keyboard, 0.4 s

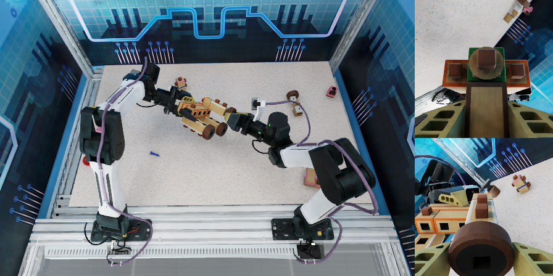R 70 759 522, -79 9 61, 48 70 52, 51. L -72 765 566, 91 41 -7, 37 -71 60, 31. Camera 933, -2 87 49, 100 2 0

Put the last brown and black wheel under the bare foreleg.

R> s1 x14 L> w1 x13
